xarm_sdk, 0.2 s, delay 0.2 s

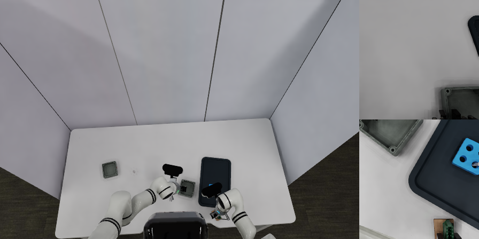R 216 -203 23, -1 0 -100, 39 -92 0, 19. L 355 -20 25, 27 -21 -94, -26 -96 14, 14. Camera -9 -13 1401, 49 -1 -87, -3 -100 0
right.set_servo_cartesian([215.7, -203.1, 22.8, -179.8, 0.4, 23.1])
right.set_gripper_position(251)
left.set_servo_cartesian([355.4, -20.0, 24.7, 171.6, -17.9, -12.6])
left.set_gripper_position(193)

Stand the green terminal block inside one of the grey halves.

right.set_servo_cartesian([217.5, -206.0, 23.2, -180.1, 0.1, 23.1])
right.set_gripper_position(0)
left.set_servo_cartesian([356.2, -20.7, 25.4, 171.5, -18.1, -12.5])
left.set_gripper_position(0)
